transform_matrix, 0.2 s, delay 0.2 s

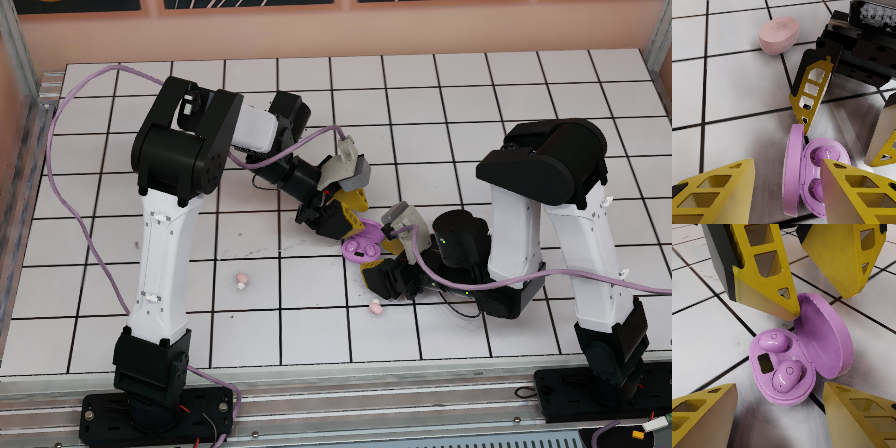R 254 -16 21, 60 70 -39, 76 -65 -1, 54. L 308 13 58, -20 -79 -58, -97 23 2, 35. Camera -672 116 1124, 67 -5 -74, -7 -100 0
right matrix: 0.261 0.756 0.600 0.254 0.294 -0.655 0.697 -0.016 0.920 -0.006 -0.393 0.021; gripper: 0.054
left matrix: -0.117 -0.974 -0.196 0.308 -0.564 0.227 -0.794 0.013 0.818 0.018 -0.576 0.058; gripper: 0.035

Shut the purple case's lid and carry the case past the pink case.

right matrix: 0.279 0.751 0.599 0.257 0.311 -0.661 0.683 -0.015 0.908 -0.004 -0.418 0.010
left matrix: -0.134 -0.971 -0.200 0.302 -0.571 0.241 -0.785 0.011 0.810 0.009 -0.586 0.050; gripper: 0.036
